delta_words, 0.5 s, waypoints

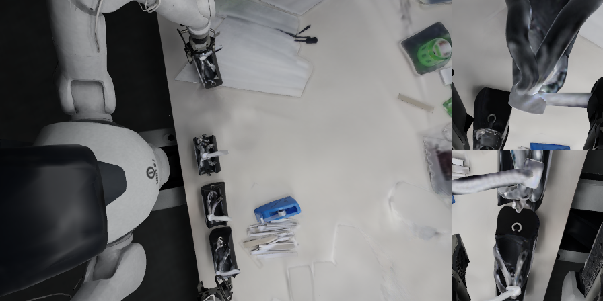R -29 711 -466, 6 99 -16, -95 1 -30, 100. L -99 802 428, -6 100 -8, 93 8 35, 101. Camera 1036, 1 100 3, 100 -1 0

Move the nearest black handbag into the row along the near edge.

R tipaway 0 L left 2 down 38 near 5 tipaway 0 close 1
